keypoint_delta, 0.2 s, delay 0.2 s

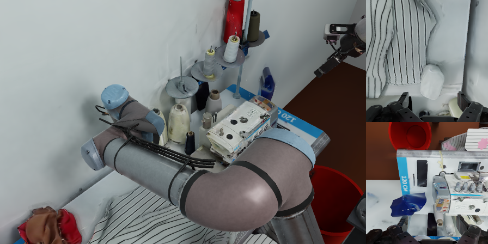R 446 616 877, -32 88 33, -68 3 -73, 88. L -136 881 757, 18 97 18, -71 0 71, 88. Camera 1038, 0 70 72, 100 0 0

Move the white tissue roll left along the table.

L505526513508502497489501480
